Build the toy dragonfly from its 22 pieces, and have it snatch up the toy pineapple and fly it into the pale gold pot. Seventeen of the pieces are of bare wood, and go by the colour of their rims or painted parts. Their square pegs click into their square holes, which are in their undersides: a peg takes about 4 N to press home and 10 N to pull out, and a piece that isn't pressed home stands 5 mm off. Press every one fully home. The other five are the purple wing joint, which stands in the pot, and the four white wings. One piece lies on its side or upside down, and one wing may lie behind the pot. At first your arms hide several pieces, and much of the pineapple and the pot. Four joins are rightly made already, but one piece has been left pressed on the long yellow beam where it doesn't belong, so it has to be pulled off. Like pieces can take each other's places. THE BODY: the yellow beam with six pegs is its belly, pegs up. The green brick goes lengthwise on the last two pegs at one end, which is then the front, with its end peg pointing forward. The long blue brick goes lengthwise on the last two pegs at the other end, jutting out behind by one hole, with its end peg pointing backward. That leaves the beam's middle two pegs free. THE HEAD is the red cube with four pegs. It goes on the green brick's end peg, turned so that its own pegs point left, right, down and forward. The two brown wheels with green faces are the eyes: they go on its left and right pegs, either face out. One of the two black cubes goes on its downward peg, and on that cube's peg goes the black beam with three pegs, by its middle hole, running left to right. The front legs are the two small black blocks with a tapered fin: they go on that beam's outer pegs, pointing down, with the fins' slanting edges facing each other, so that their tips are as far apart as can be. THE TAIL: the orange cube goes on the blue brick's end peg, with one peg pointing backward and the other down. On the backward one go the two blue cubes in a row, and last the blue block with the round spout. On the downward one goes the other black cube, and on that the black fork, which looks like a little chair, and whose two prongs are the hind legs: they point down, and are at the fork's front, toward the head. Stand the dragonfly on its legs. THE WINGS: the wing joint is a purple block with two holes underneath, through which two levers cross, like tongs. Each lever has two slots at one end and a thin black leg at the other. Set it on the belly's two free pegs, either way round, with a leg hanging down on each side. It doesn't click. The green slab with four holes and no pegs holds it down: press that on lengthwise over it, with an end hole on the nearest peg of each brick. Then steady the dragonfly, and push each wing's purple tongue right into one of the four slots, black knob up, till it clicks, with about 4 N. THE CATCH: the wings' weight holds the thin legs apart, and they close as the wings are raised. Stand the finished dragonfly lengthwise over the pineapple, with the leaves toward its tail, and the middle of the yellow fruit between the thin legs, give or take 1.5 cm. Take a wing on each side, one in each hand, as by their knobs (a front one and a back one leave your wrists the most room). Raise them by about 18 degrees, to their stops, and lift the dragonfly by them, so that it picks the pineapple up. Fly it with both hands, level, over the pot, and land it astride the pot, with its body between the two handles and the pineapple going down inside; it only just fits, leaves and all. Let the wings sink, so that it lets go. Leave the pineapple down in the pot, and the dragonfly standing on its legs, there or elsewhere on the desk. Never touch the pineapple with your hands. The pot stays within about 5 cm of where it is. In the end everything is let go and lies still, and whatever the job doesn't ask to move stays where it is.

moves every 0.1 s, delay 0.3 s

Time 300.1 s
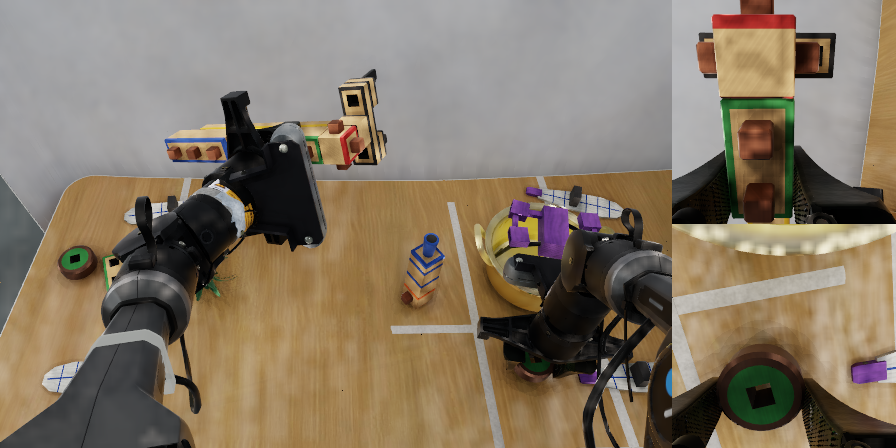C553 R566660314501600501598499481051 L491605359541525588522591464031

R512460534532511491490 L479501479490479491490
R509465542539514494490 L481514478485482490490
R505468546542515497490 L482524478482484490490
R493465545544512504490 L482537480478485490490
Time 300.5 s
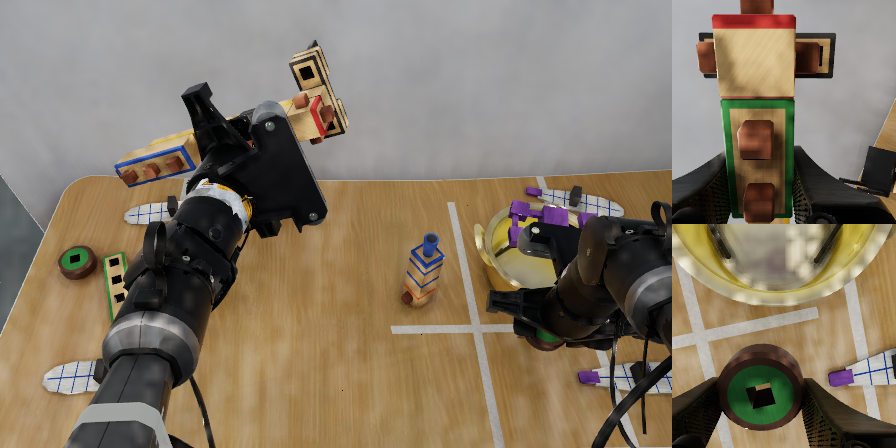C553 R567648320508597521597498477051 L481600356514527595537588470031

R483460543546508509490 L481545481475486490490
R469454536545501516490 L485550480472488490490
R458451529543497521490 L489551480471489489490
R448449517539491525490 L496550478471491487490
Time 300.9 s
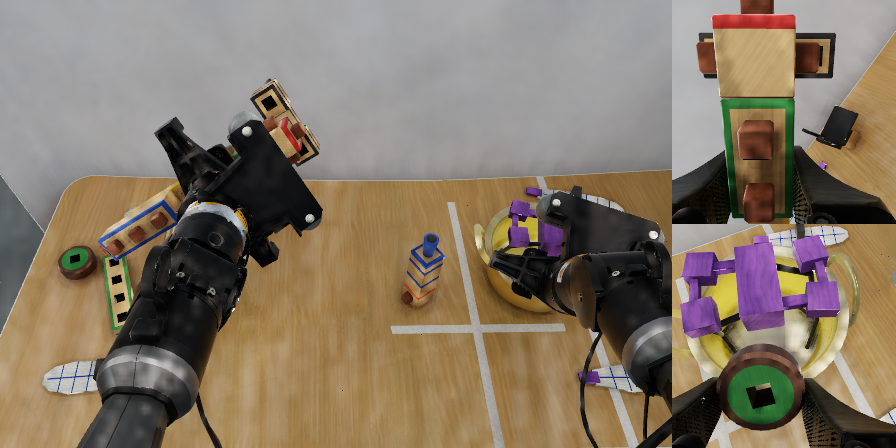C553 R568639334517579559592509462051 L475609349499546589554575462031

R442449507536487530490 L502546477471493487490
R435452494530482534490 L511541475472496484490
R428454483526476534490 L517537474473497482490
R428464474517473533490 L525530473474500480490
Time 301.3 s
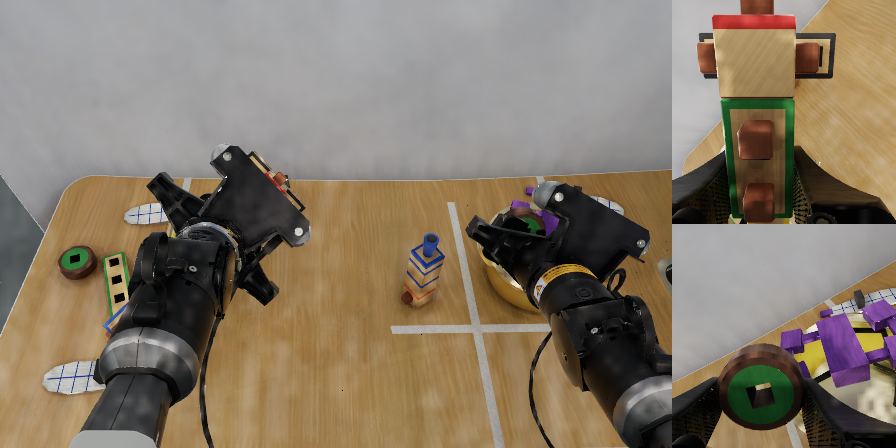C553 R556627343501548588586544475051 L472626340497573568569551449031

R430474468510471532490 L531525473475501478490
R434494467498471529490 L534517476478503477490
R438510467489470525490 L536511478480504477490
R447526471481473521490 L531504484485504480490
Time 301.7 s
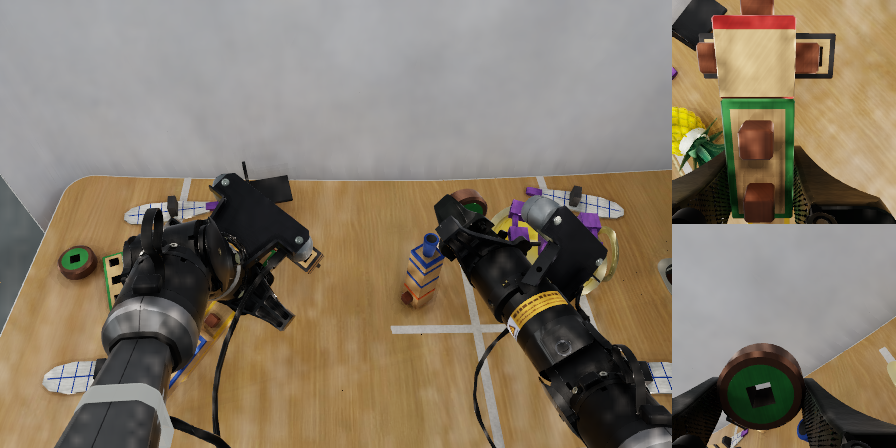C553 R534615339468519593564576507051 L478637330512589544579518441031

R453536474476475517490 L526501488489504484490
R463531480479481512490 L516500493493503490490
R471522485484486509490 L509501496495502494490
R480511493492492505490 L504502498497502497490
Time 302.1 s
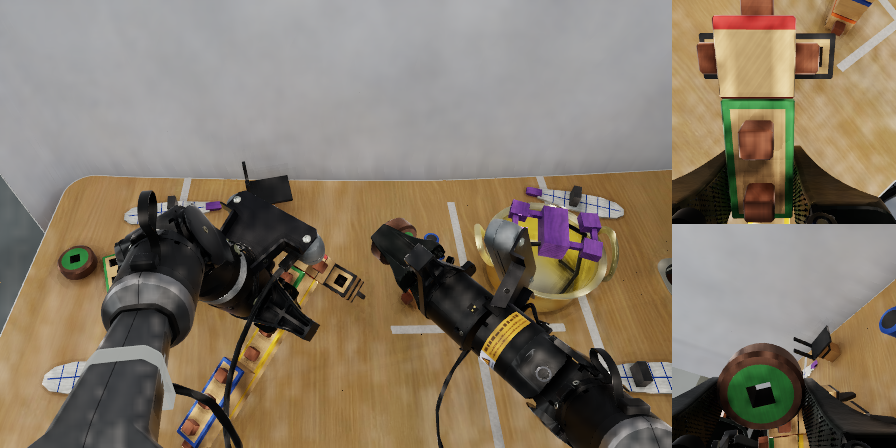C553 R515620330437516576537592511051 L488640323534590525578487439031

R486504499497495503490 L502502499497502499490
R491499503 L501502499498502499490
R494495505 L501502499497501499490
R496494504503500501490 L501502498497502499490
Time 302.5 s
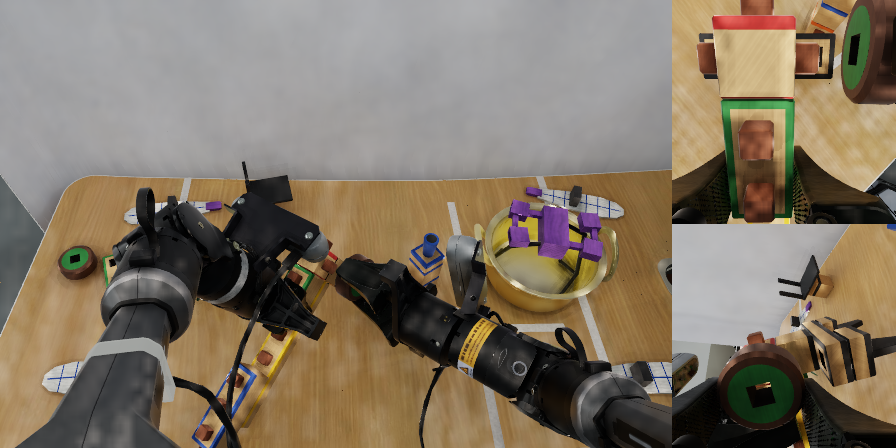C553 R506629326425524562527596496051 L491640323540589523577481439031

R498494503503500501490 L501502499
R499494502503500500490
R499494502
R499494502
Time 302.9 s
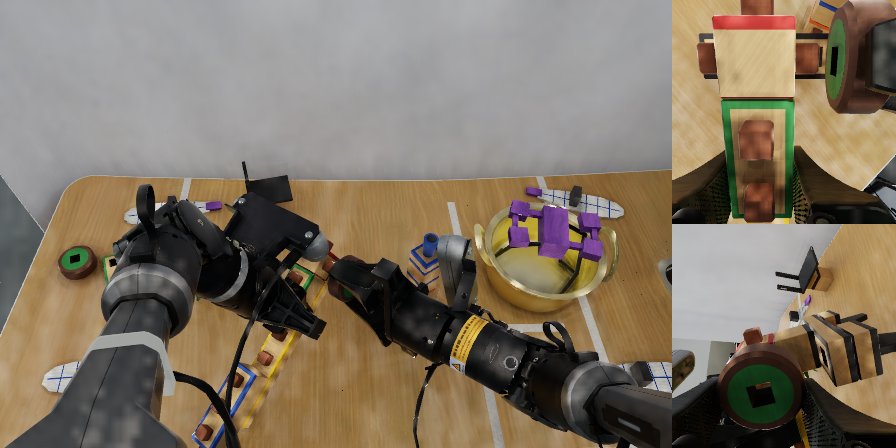C553 R504630326424524561527596495051 L491640322541589521576479439031

R499495502
R500496501
R500497500
R500498500
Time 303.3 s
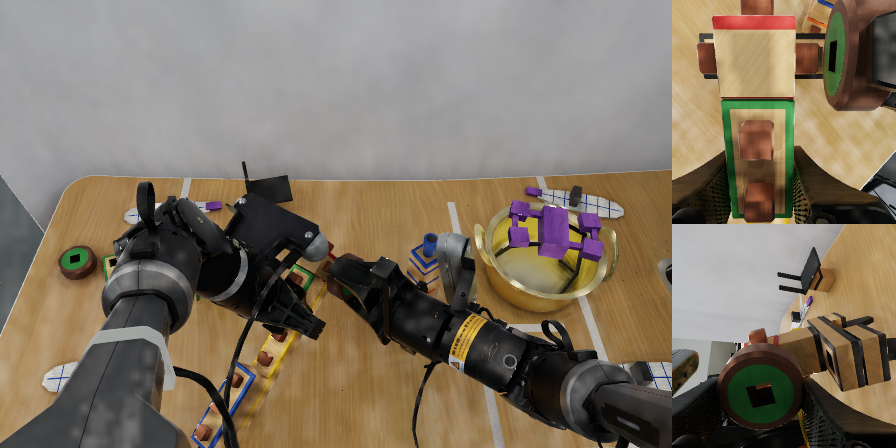C553 R504629327424523561527596496051 L491640322541589520576479438031

hold
hold
hold
R499501500
